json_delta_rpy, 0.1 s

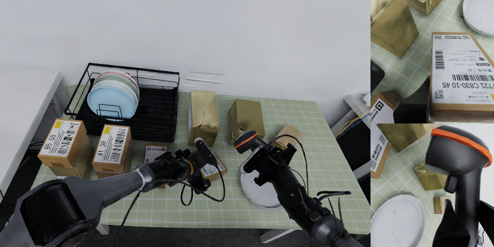R 301 -345 209, 83 -22 -52, 34 -53 77, 40. L 301 -145 104, 31 -48 -82, -90 -43 -9, 83. Camera 0 4 765, 60 -16 -79, -12 -99 11

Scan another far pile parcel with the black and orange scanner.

{"right": {"position": {"x": -0.3, "y": -0.5, "z": -1.9}, "rotation": {"roll": 0.5, "pitch": 0.4, "yaw": -0.2}, "grip": 0.00}, "left": {"grip": 0.42}}
